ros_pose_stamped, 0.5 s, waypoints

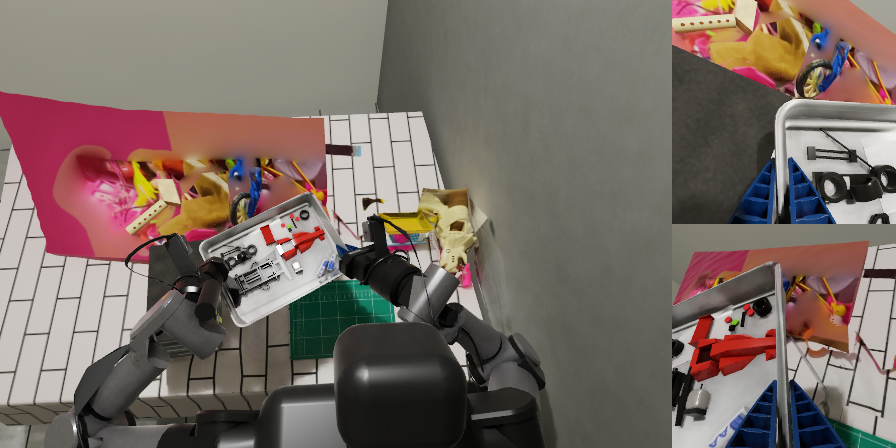R 414 15 302, 64 54 -54, 39 -84 -37, 10. L 391 321 297, 68 12 -72, 41 -88 25, 9. Camera 8 44 1285, 43 -2 -90, -5 -100 0
right_pose: {position: {x: 0.4145, y: 0.0149, z: 0.3017}, orientation: {x: -0.872, y: -0.103, z: -0.400, w: 0.261}}
right_gripper: {position: 0.0096}
left_pose: {position: {x: 0.3910, y: 0.3215, z: 0.2969}, orientation: {x: 0.895, y: 0.244, z: 0.372, w: 0.036}}
left_gripper: {position: 0.0089}

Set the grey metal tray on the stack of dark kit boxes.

right_pose: {position: {x: 0.4166, y: 0.2046, z: 0.2953}, orientation: {x: -0.846, y: -0.245, z: -0.348, w: 0.322}}
right_gripper: {position: 0.0000}
left_pose: {position: {x: 0.2977, y: 0.4878, z: 0.2960}, orientation: {x: 0.843, y: 0.386, z: 0.375, w: -0.023}}
left_gripper: {position: 0.0000}
